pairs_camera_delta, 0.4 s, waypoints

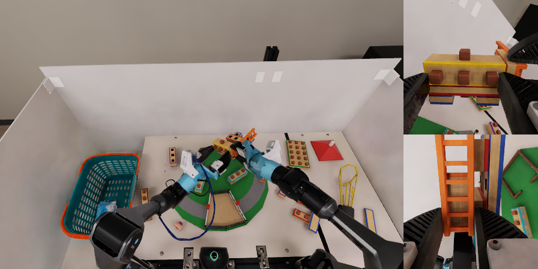R 123 58 750, -50 -29 82, 41 75 52, 31. L 66 66 792, 70 -61 36, 58 20 -79, 77. Camera 905, -1 -63 -78

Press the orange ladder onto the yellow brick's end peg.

R: position x=-2 y=-1 z=+2 rotation rx=+0.2 ry=+0.2 rz=+0.0 grip=-31 | L: position x=-13 y=-9 z=-16 rotation rx=-1.9 ry=+2.9 rz=-7.2 grip=+14
